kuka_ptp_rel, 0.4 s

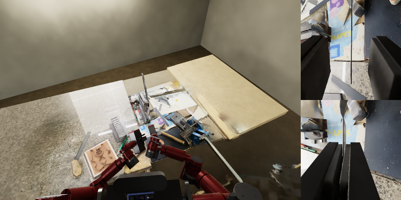R joints 156 -115 20 50 19 -83 -35, 542 -69 166, 61 0 -79, -77 -24 -60, 2. L joints -107 -117 149 -88 22 77 25, 504 9 186, 64 -39 -66, -77 -24 -59, 27. Camera -94 -40 1230, 68 -2 -73, -7 -100 -4

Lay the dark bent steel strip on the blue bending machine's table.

R: GRIP(0.0)
L: PTP_REL {A1 -0.53, A2 1.20, A3 2.79, A4 -19.61, A5 -0.65, A6 19.09, A7 3.89}
L: GRIP(49.6)
